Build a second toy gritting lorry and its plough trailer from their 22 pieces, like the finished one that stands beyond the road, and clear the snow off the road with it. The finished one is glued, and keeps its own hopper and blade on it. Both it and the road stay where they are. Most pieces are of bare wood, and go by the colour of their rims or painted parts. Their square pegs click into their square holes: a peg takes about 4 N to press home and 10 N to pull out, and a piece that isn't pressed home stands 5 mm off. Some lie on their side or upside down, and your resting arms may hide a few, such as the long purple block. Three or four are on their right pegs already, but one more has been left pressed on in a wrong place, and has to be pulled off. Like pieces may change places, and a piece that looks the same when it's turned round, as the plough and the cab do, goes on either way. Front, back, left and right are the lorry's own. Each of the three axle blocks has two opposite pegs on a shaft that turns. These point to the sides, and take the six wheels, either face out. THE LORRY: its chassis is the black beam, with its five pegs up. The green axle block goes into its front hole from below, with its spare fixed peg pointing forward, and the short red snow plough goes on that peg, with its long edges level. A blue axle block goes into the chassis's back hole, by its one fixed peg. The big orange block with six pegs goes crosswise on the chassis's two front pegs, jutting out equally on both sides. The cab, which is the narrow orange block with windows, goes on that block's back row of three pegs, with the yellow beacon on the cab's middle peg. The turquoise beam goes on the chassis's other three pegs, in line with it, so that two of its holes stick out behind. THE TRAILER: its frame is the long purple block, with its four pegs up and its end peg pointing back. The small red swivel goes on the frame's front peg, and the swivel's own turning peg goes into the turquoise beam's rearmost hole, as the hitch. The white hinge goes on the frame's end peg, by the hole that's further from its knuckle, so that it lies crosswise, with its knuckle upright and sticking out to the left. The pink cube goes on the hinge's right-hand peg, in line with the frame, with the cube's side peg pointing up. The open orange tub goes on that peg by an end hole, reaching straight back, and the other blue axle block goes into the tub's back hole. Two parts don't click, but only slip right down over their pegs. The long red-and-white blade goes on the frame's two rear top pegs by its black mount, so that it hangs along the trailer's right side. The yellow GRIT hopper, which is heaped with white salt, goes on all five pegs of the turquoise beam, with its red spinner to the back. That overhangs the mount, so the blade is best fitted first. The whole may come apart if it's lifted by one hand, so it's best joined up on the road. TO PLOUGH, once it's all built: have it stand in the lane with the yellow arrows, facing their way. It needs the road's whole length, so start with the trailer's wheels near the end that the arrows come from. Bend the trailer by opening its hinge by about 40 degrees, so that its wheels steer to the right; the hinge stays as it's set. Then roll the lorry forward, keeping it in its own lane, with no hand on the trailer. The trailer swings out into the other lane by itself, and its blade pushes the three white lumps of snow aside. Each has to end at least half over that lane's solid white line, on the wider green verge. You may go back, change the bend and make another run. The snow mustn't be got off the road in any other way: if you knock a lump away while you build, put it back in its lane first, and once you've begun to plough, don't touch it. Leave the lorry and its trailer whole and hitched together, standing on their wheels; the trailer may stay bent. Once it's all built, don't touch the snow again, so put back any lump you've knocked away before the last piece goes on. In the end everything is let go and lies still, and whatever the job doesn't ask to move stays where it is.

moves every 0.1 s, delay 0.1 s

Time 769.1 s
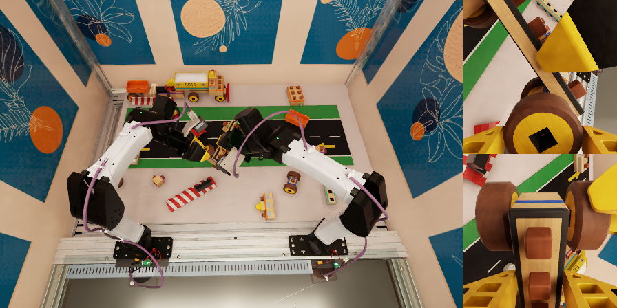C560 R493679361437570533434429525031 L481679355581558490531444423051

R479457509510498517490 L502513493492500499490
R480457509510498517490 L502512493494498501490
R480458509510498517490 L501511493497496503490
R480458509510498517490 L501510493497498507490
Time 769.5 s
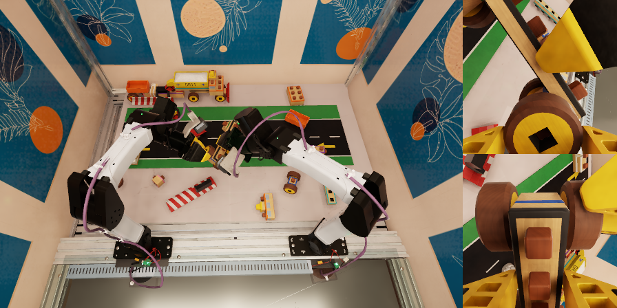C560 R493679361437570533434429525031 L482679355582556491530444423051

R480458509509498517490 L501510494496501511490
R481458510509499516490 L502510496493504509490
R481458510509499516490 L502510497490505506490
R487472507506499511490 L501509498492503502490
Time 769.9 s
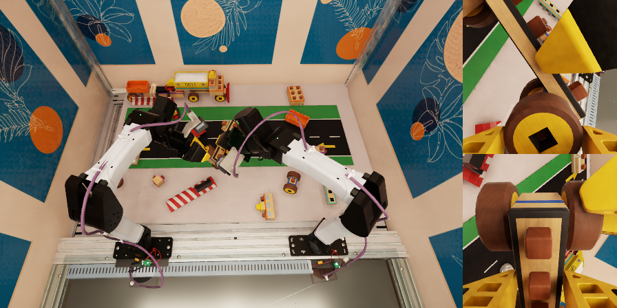C560 R493678361437570534434428524031 L482678355580560491532445423051

R491483504503499508490 L501508497496500500490
R492487503502499506490 L500507497497499500490
R496494501500499504490 L500505498498499500490
R498498500499500502490 L500503499
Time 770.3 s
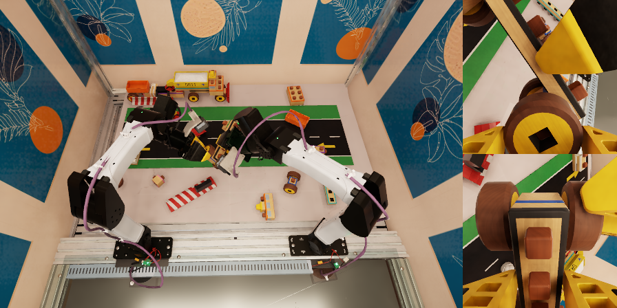C560 R493678361437570534434429524031 L482679355580559490531445423051

R500503499498500500490 L500502499498498500490
R501506498497500499490 L500502499
R503508498497500498490 L500501499
R504510497496500497490 L499500500
R505513496495500496490 L499500500499498500490
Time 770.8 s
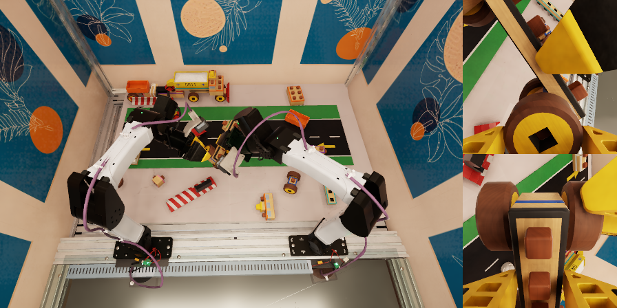C560 R493678361437570534434429524031 L482679355580559490531445423051

R507515495495500495490 L499499501
R508518493494500494490 L499499501500498499490
R509519493494500494490 L499498501
R509519493494500494490 L499498501
R508519493494500494490 L499498501
R508519493494500494490 L499498501
R508519493494500494490 L499498501
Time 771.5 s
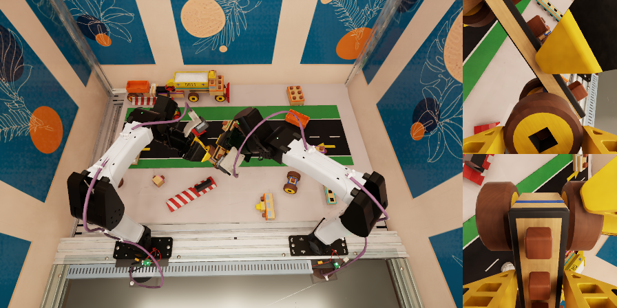C560 R493678361437570534434429524031 L482679355580559490531445422051

R509519493494500494490 L499498501
R508519493494500494490 L499498502
R508519493494500494490 L499498501
R508519493494500494490 L499498501
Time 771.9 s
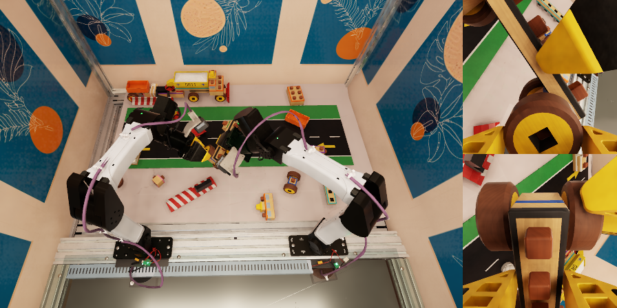C560 R493678361437570534434429524031 L482679355581558491532444423051

R508519493494500494490 L499498501
R509519493494500494490 L499498501
R508519493494500494490 L499498501
R508518493494500494490 L499498501
R508518493494500494490 L499498501
R508518493494500494490 L499498501
R508518493494500494490 L499498501
R508518493494500494490 L499498501
R507517494495500495490 L499498501
R507517494495500495490 L499498501
R502508496497499498490 L500500500499500500490
R497499499499499502490 L500503498498500501490
R497499499 L500503498498500501535
R497500499 L500503498498500501535
R497500499 L500503498498501501530
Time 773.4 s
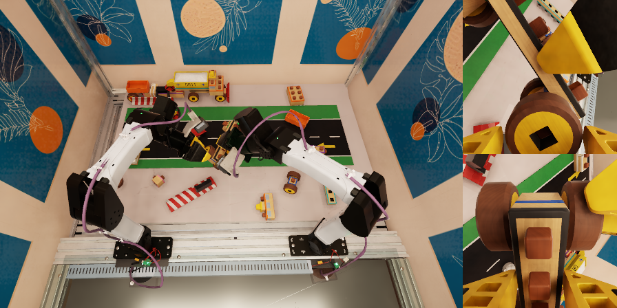C560 R494680360439573532432432527031 L481678356581558492533445424083

R493494503502499504490 L504504496498502501500
R491492505503499505490 L504504496498502501500
R490490506504499506490 L504504496498502501500
R490490506504499506490 L504505496498502501500
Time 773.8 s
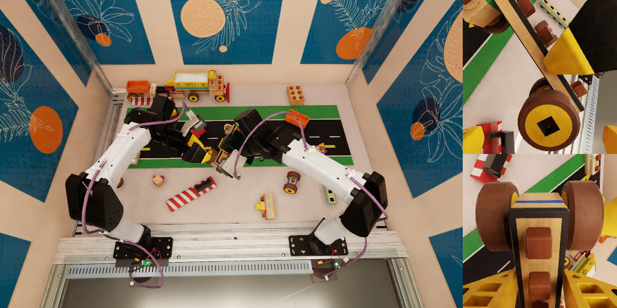C560 R495681359441575531431434528031 L481678356581558493533445424085

R489490506504499506490 L504504496498502501500
R489490506504499506490 L504505496498502501500
R489490506504499506490 L500501496498502501500
R490490507504499507490 L495498497498502501500
R489489507504499507490 L490494497498502501500
R489489506504499507490 L487489497499503501500
R489489507504499507490 L485485497499504500500
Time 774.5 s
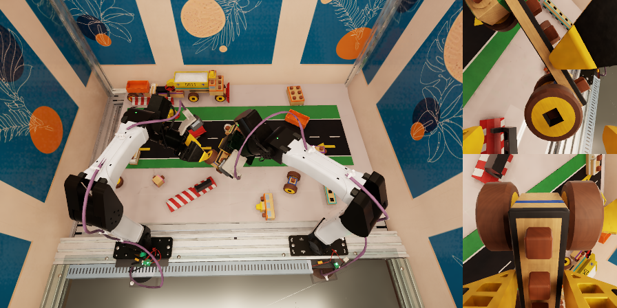C560 R495681359441575531430434528031 L477677357581559495535445424085

R489489507504499507490 L484485496498505500500
R489489507504499507490 L484491496497505501500
R489489507504499507490 L485499496497506502500
R489489507504499507490 L482516500499506507500
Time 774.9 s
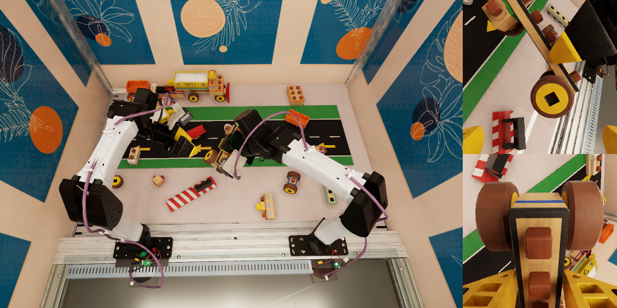C560 R495681359441575531431434528031 L470671358580560498536449422085

R489489506504499506490 L478528504502507512500
R491491506504499506490 L483528504502506512500
R493493505503500504490 L479534505503506515500
R494494504502500504490 L474540506504507517500
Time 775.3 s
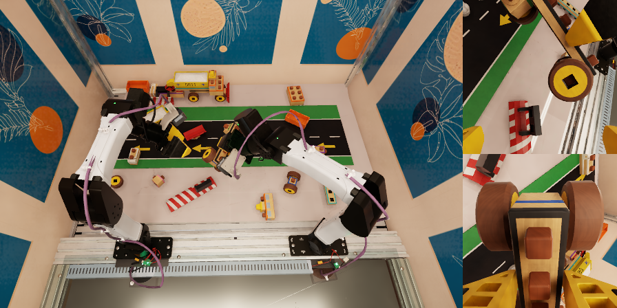C560 R494680360439572532432431526031 L464674360576565502538457418085

R495494503502500503490 L473541506503506517500
R495494503502500503490 L470543507504507519500
R495495503502500503490 L468544508505508520500
R495495503502500503490 L470542508505508519500
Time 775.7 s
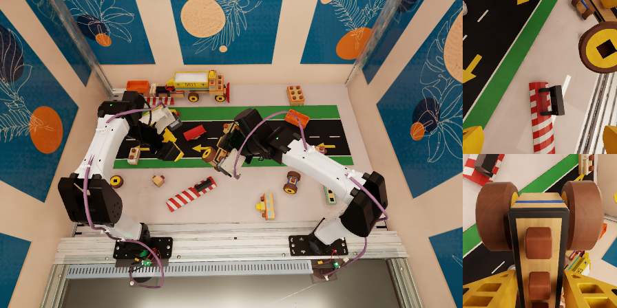C560 R494680360439572532432431526031 L455682362566575505543468415085

R495495503502500503490 L466542507504508520500
R495495503502500503490 L464541507504509521500
R495495503502500503490 L466538506503509520500
R496496502 L464538504502510521500
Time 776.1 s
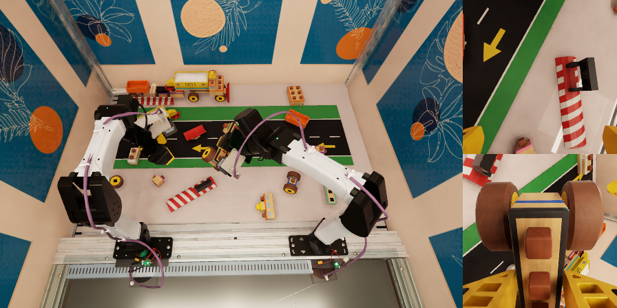C560 R493680360438571532433430525031 L445690364553584509544482412085

R497497501 L461539502502510522500
R498498500 L463538501500510521500
R499498500 L460537499500510522500
L459534498499511522500
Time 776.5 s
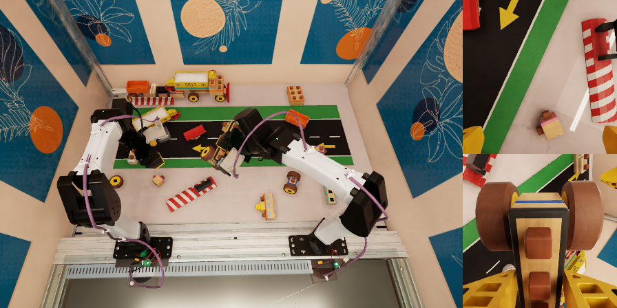C560 R493679361437570533434429525031 L434697365538592512542494410085

L461532497498510521500
L459530495497511522500
L457530493496512523500
L460529492495511521500
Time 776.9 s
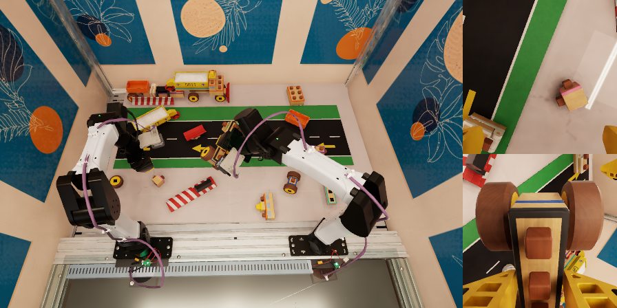C560 R493679361437570533434429525031 L422704365522597512538502408085

L458527490494512521500
L456526488493512522500
L460524488493512521500
L459523485491512521500
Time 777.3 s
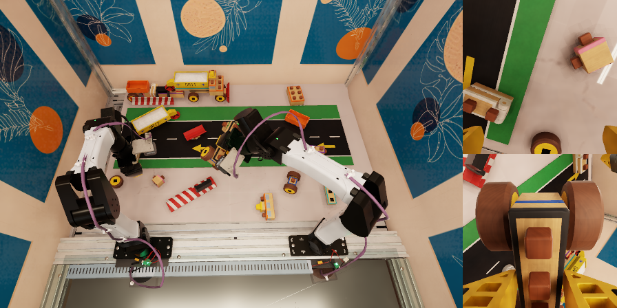C560 R493679361437570533434429525031 L410709362506599509532507406085

L457520484490513522500
L461517484490511520500
L462517483489511520500
L466516483488511518500
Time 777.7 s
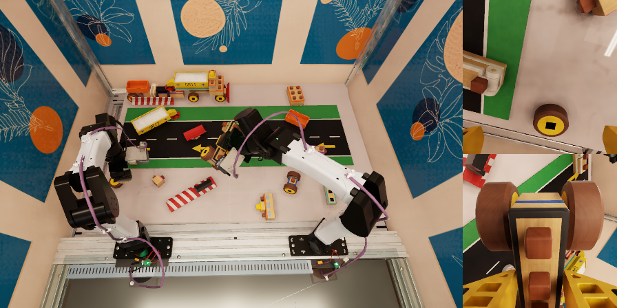C560 R493679361437570533434429525031 L400713359491599505525507404085

L469514484489510517500
L474516487490509514500
L480518489491508511500
L485518491491507508500
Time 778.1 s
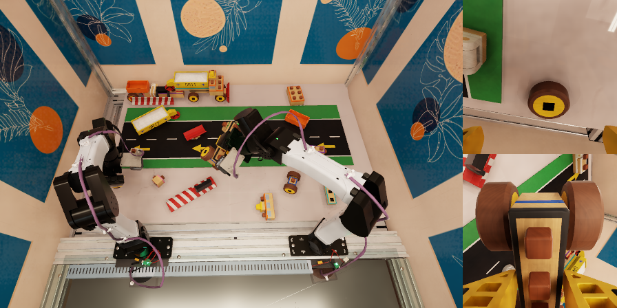C560 R493679361437570533434429525031 L393717355481598502520506402085

L488516493492506507500
L490516494492505506500
L492518493492504505500
L493519493492504504500
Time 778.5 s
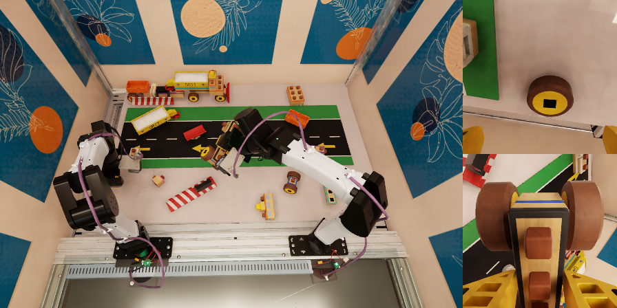C560 R493679361437570533434429525031 L390718355478598503518507402085

L494518493491504504500
L495517493491504503500
L496517493491504503500
L496516492491503503500
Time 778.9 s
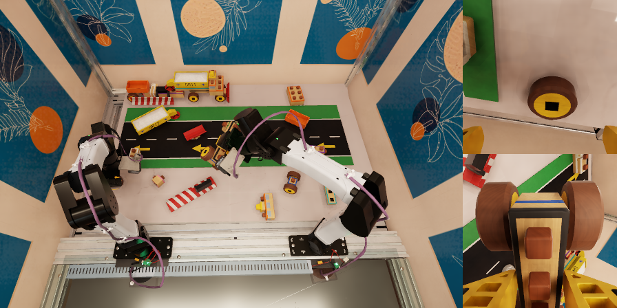C560 R493679361437570533434429525031 L389720356478597503518508402085

L497515491490503503500
L497514491490503503500
L497513491491503503500
L497513491491503503500
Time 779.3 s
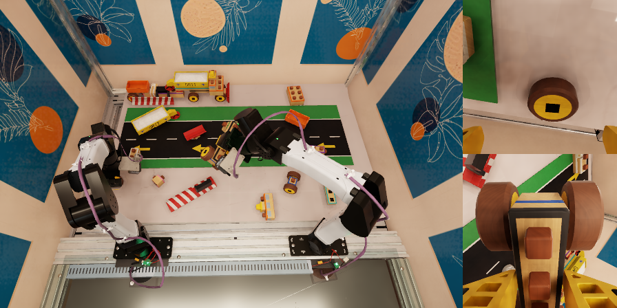C560 R493679361437570533434429525031 L389721356478597503518507402085

L497513491491504503500
L498512491491504503500
L498512491491504503500
L498512491491503503500
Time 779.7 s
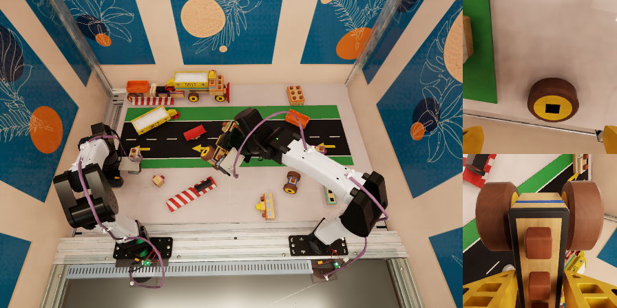C560 R493679361437570533434429525031 L389721356478597503518507402085

L498512491491503503500
L498511491491503503500
L498511491491503503500
L498511491491503503500
L498511491491503503500
L498511491491503503500
L499510492491503503500
L500507494493503502500
L500503496496502501500
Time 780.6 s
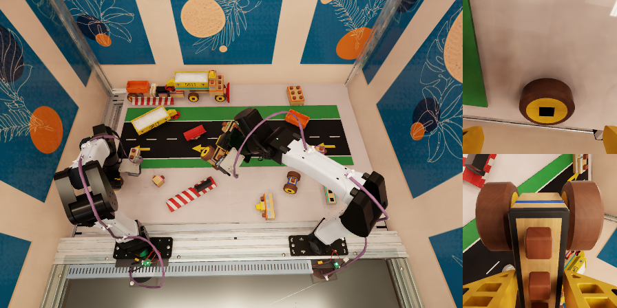C560 R493679361437570533434429525031 L388723354475597498517502402085

L502501498497502500500
L503501498
L502501498
L502501498
L503501498
L502501498
L503501498
L503501498
L502501498
L502501498
L503501498
L500506497498502502500
L498511497497503503500
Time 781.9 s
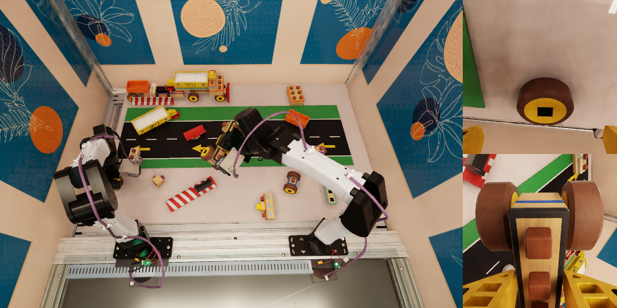C560 R493679361437570533434429525031 L388724354475597497517502401085

L499511498498502503500
L498511501499502502500
L497510503
L497510503
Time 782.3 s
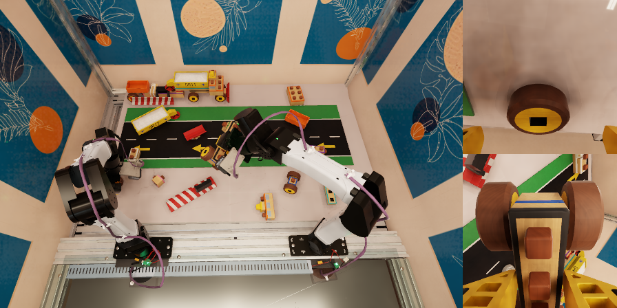C560 R493679361437570533434429525031 L387727353473596496516500401085

L497510502
L498509502
L498508501
L497507501
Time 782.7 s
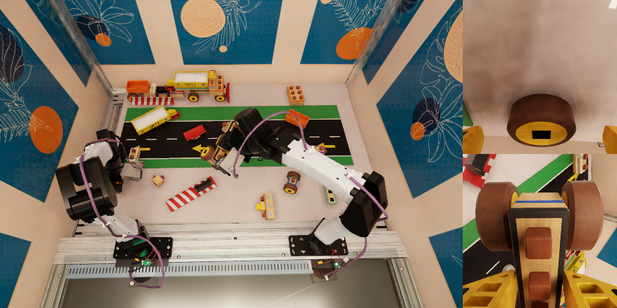C560 R493679361437570533434429525031 L387730353473596496515500401085

L497507500
L497506500
L498504499
L498503499
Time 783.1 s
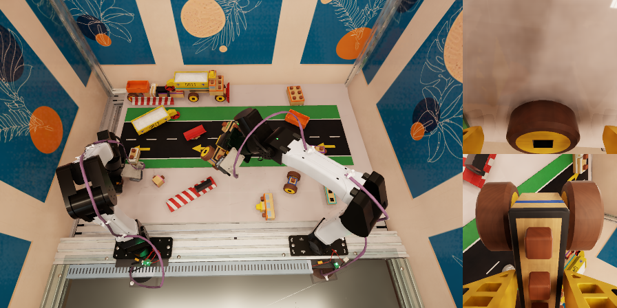C560 R493679361437570533434429525031 L387731353473596497514501401085

L498502499
L498502499
L498502499
L498502499
L499502499
hold
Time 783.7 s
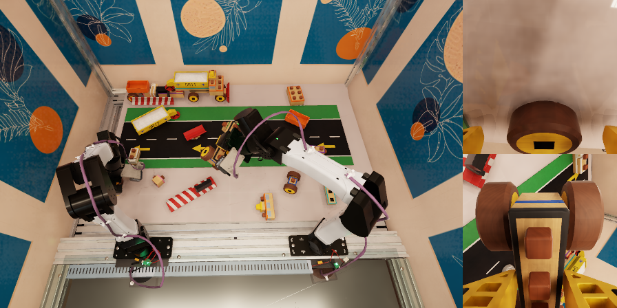C560 R493679361437570533434429525031 L386731353473596497514501401085

hold
L500500499499500500460
L500500499499500500460
L500500499499500500460
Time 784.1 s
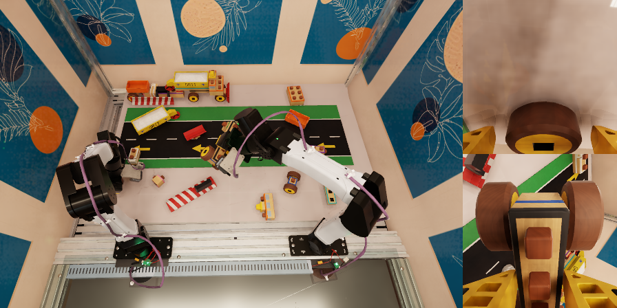C560 R493679361437570533434429525031 L386732353473596496514500401051

L500500500500500500460
L500500500500500500460
L500500500500500500460
hold
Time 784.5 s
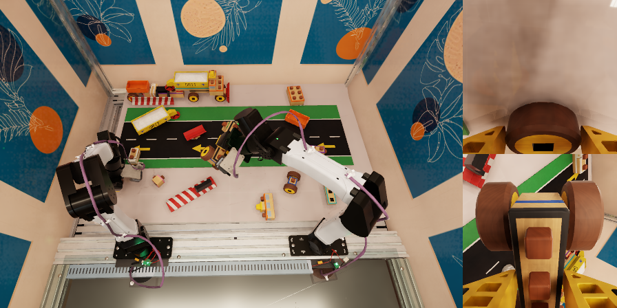C560 R493679361437570533434429525031 L386732353473596496514500401050

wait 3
R501502492498499497490 L500491500
R502505484496499495490 L500482500
R507509471492498490490 L505471504502501499490
R512516458489497486490 L511461510504502497490
R520518452488498482490 L521457518509503494490
R526518452489499480490 L532459523513504491490
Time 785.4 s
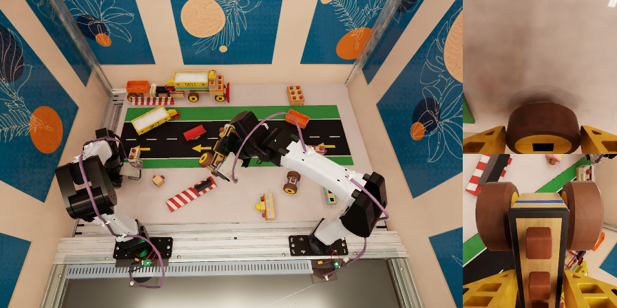C560 R491680351439576525429435526031 L386726355472596498513502401050

R529515459491500481490 L538467521513505489490
R532514462492500480490 L543469521513505486490
R535514463492500479490 L545468522514504484490
R536513463493500479490 L546466524514504484490
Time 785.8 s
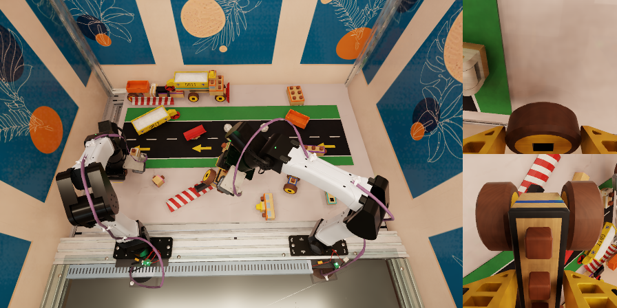C560 R495681339449584516420446527031 L395720360480598508507510401050

R537512465494500479490 L548464522514504483490
R538511468495500480490 L550464520514505482490
R537510472495500480490 L550464517513505481490
R535510477496501482490 L553463515513505480490
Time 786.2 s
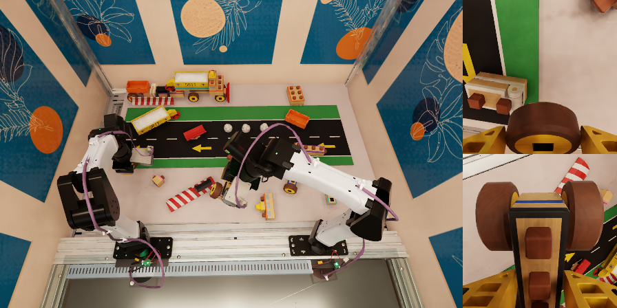C560 R501682330459590511414457527031 L407714366493598518502519402050

R532509481497501483490 L554461514512506479490
R530508484498501484490 L555462512511506479490
R523506489498501486490 L556461509510506479490
R517505494499501488490 L557461506509506478490
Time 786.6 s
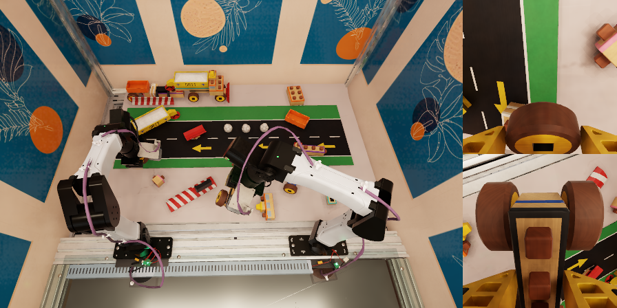C560 R504682325465593508411464527031 L419708369508596525498525403050

R513507497499501489490 L556461504508507478490
R513511497499501488490 L556460502506507477490
R513515497498501488490 L557460500505508477490
R513517497498501487490 L556461498504507477490
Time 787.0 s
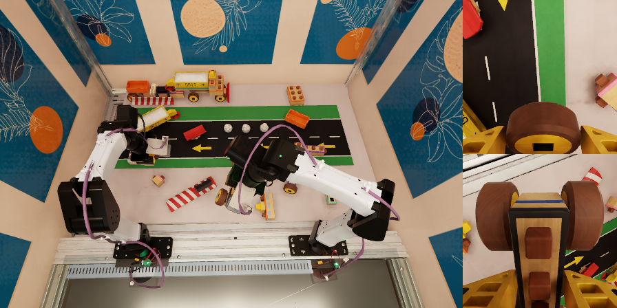C560 R503679325463593509411462526031 L432703371524593527495529404050

R513517498498501487490 L557462495502508476490
R513517498498501487490 L558462492501508476490
R513517498498501488490 L554463492500508477490
R514517497498501488490 L555465489498508477490
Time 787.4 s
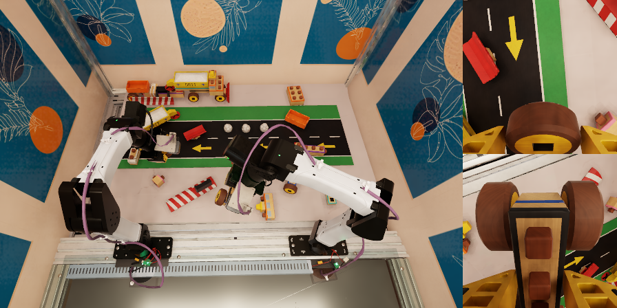C560 R503679325464593509411463527031 L446698370540589524491530405050

R514517497498501488490 L556466487496509476490
R514517497498501487490 L551469487495508478490
R514517497498501487490 L552470485492508477490
R514517497498501488490 L553472484490509476490
